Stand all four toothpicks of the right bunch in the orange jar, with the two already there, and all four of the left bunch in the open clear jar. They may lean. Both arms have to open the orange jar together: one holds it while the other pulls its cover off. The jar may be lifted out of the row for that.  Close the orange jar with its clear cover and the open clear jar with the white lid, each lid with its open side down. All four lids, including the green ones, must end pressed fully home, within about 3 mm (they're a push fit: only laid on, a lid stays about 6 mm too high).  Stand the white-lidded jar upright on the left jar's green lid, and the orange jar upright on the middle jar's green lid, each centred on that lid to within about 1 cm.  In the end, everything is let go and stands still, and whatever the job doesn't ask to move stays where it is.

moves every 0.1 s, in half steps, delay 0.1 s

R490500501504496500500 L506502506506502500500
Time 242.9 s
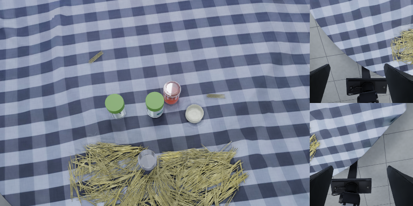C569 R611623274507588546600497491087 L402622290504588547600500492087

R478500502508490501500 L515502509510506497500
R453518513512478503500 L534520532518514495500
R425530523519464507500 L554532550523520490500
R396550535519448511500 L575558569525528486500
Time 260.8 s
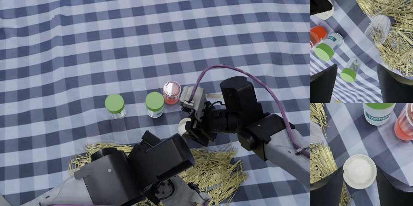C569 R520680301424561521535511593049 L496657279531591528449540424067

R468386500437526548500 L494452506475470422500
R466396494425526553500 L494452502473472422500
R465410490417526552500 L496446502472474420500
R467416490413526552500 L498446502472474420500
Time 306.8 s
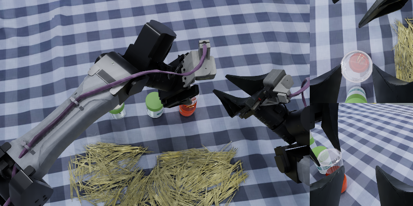C569 R540652320427491568568501573050 L522659315579561503505499400046

L503502488502500500500
L499508484
L499502486498502502500
L499494490
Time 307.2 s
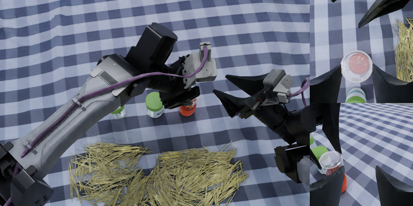C569 R540653320427491568568501573050 L523661315579561504506499400046

L497490492
L500490494
L502490496504502496500
L502500494
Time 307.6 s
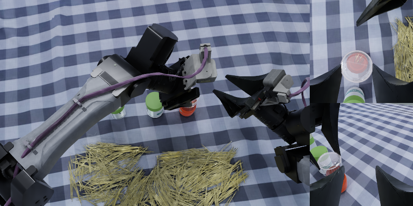C569 R540653320427491568568501573050 L523661314578562503506498400046

L499512492
L493522486
L495516488
L495512488
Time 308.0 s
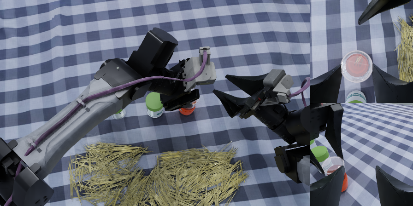C569 R540653320427491568568501573050 L523666315579562503506498400046

L495510488
L495510488500502500500
L493510486
L495508488
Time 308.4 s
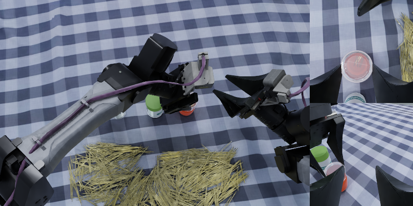C569 R540653320427491568568501573050 L523670315579562503506498400046

L495516488
L493518488
L493520486
L491518487
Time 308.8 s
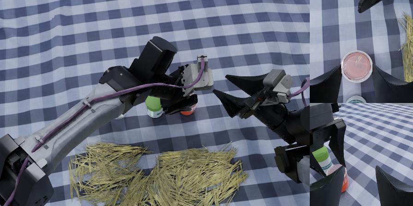C569 R540653320427491568568501573050 L524672315580560504505499400046

L489518485498500502500
L487516483
L485514483
L485518481496500504500
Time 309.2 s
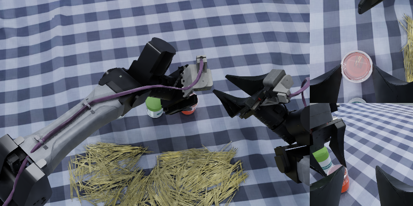C569 R540653320427491568568501573050 L524672315581559505505500400046

L483524481496500506500
L483524481494500506500
L485522481494500506500
L485524481494500506500
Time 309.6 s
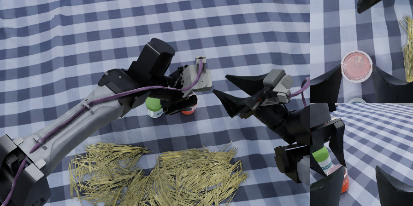C569 R540653320427491568568501573050 L524672315581559505505501400046

L485524481494500506500
L485524481494500506500
L485524481494500506500
L487524485494500506500
L489522489494500506500
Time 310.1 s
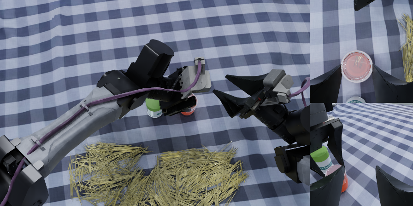C569 R540653320427491568568501573050 L523672314581559505505501400046

L491522491494500506500
L496518494
L496518494
L496518494
L496518496
L496518496
L496518496
L496516496
L496516496
L498516496
L496516496
L496516496
L496516496
L498512496
L498510498
L500498500
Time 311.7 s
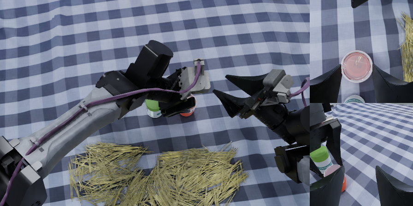C569 R540653320427491568568501573050 L523672314581559505505501400046

L502488504
L509464509
L515438515
L520396523508498493500
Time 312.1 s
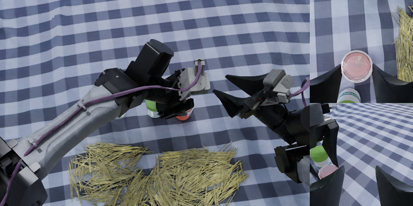C569 R540653320427491568568501573050 L520672311577564501505495400046

L522352527513496487500
L516302529521490479500
L506272528526484474500
L493300521524482474500
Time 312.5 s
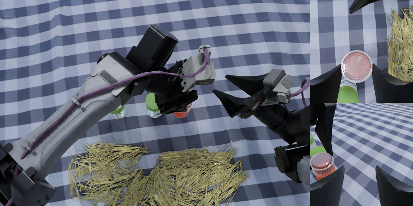C569 R540653320427491568568501573050 L519659311573568501509492401046

L485334519522482476500
L473396514517486483500
L469410516519488481500
L473430514517492481500
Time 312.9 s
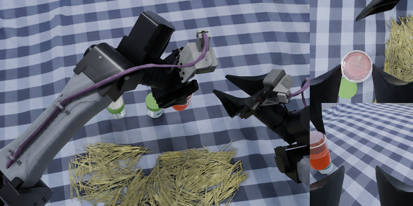C569 R540653320427491568568501573050 L517650311573567508516494401046

L477450520513494485500
L486446523513496485500
L494434522515498483500
L500416522519498481500
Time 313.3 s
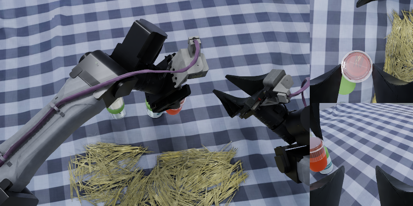C569 R540653320427491568568501573050 L514654311572569508518492402046

L502412522519498481500
L502408522519498481500
L502408522519498479500
L501412518517498481500
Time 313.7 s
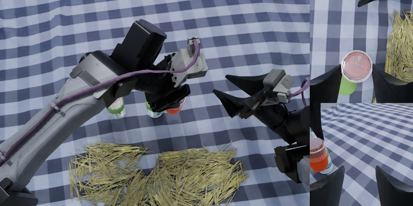C569 R540653320427491568568501573050 L514654312573568509518493402046

L501426510513500485500
L504452502507502489500
L506484500
L504506500
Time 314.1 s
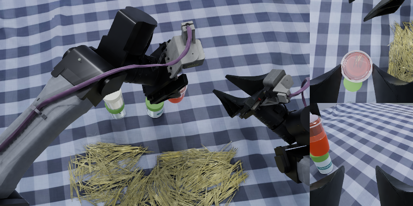C569 R540653320427491568568501573050 L513643314578561514519499402046

L504510502
L502510502
L502510502
L502510502
L502510502
L500510502
L500510502
L500510502
L500510502
L488494499502500500500
L474478498506500498500
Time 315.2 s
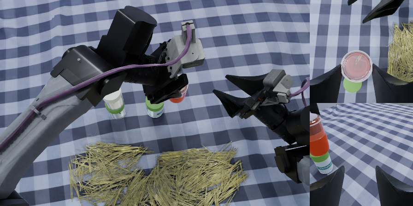C569 R540653320427491568568501573050 L514642313578561514518499402046

L448484496
L423488493
L425490491504502500500
L439498490
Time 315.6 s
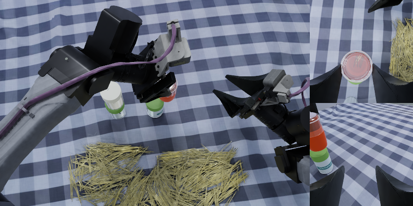C569 R540653320427491568568501573050 L506643315578561516521499402046

L467518486502506500500
L483534485500506502500
L491538485498506502500
L491536485
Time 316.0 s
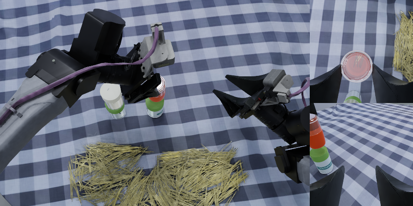C569 R540653320427491568568501573050 L501647316578560515520499402046

L491528487
L491524487
L491510487
L489508485
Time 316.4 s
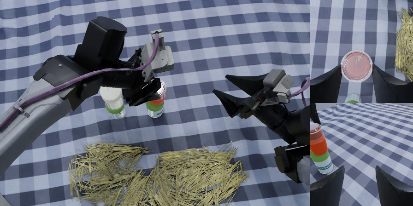C569 R540653320427491568568501573050 L502652316579560515519499402046

L489508485
L489506487
L489506487
L491506489
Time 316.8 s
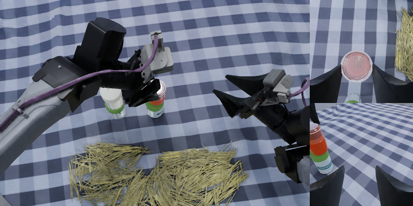C569 R540653320427491568568501573050 L501652315579560515519499402046

L493506490
L496506494
L496506496
L498506498
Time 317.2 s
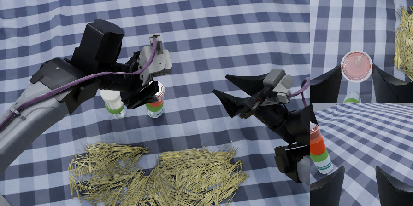C569 R540653320427491568568501573050 L501652314579560514518500402046

L498506498
L498506498
L498506500
L498506500
L498504500
L498504500
L500504500
L500504500
L500504500
L500504500
L500504500
L500504500498500502522
L500504502498500502522
L505498508502500500514
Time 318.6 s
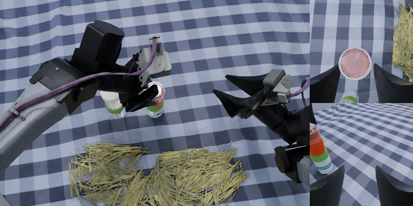C569 R540653320427491568568501573050 L499653313578562513518497402060

L507494510
L507494510
L507494510
L507480508
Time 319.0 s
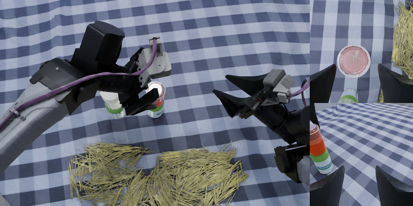C569 R540653320427491568568501573050 L499654313577562513518497402067

L507466508
L504446504
L502438504
L498414496506500496500
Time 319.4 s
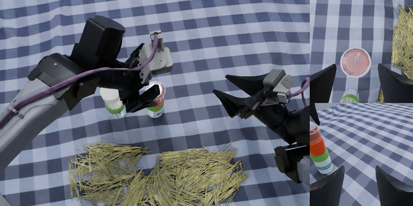C569 R540653320427491568568501573050 L500649314577562513518497402067

L491392491508500493500
L476380474512500493500
L463376460513500491500
L437400432511500491500
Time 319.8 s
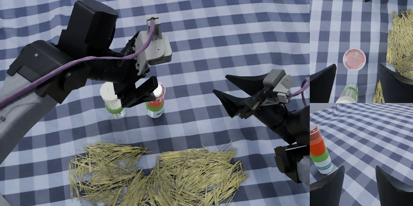C569 R540653320427491568568501573050 L498637311577562513519497402067

L420406413515500489500
L405438396511502491500
L407472394508504495500
L424500411502504498500
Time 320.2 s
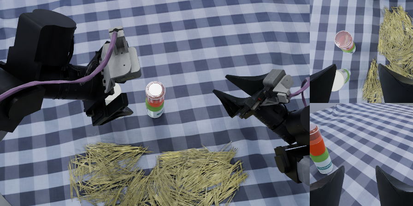C569 R540653320427491568568501573050 L485627299578560517520501402067

L439510426498504500500
L461514451496506500500
L474518466494506500500
L486512475496506500500
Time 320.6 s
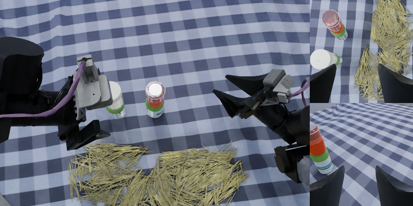C569 R540653320427491568568501573050 L476630290578561516521500402067

L490504477
L495494478
L495492478
L495492480
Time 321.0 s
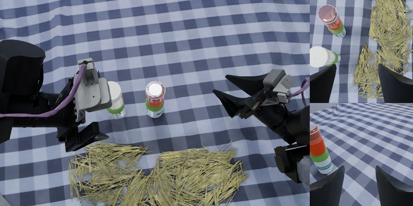C569 R540653320427491568568501573050 L475632290577562515520499402067

L495492480
L495490482
L497492488
L500496494
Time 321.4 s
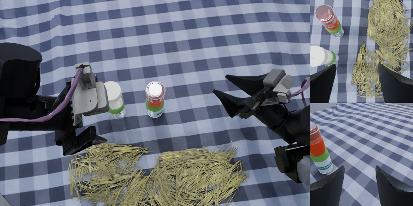C569 R540653320427491568568501573050 L474631288578561514519499402067

hold
hold
hold
hold
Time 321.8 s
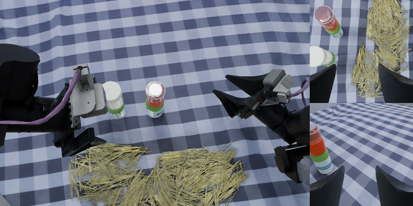C569 R540653320427491568568501573050 L474630287578561514518499402067

hold
hold
hold
hold
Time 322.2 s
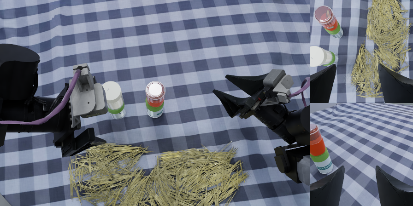C569 R540653320427491568568501573050 L474630287578561514518499402067

hold
hold
hold
hold
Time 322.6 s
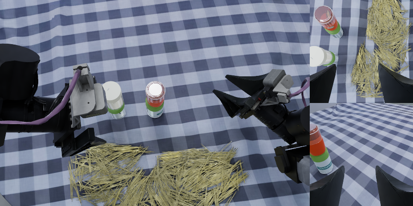C569 R540653320427491568568501573050 L474630287578561514518499402067

hold
hold
hold
hold
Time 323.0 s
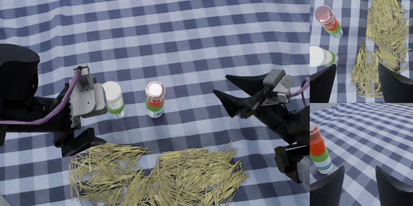C569 R540653320427491568568501573050 L474630287578561514518499402067

done
